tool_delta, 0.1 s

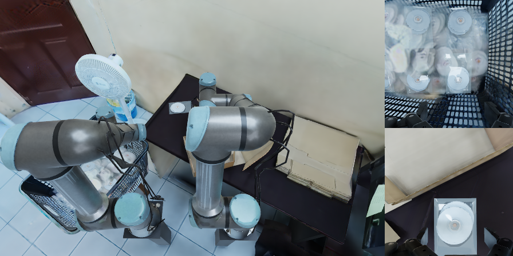R 56 1005 700, 0 100 0, -98 0 19, 88. L -421 1073 528, -4 98 -18, 53 17 83, 87. Camera 1064, -2 84 54, 100 2 0

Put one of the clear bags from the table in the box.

L507517607501500501500
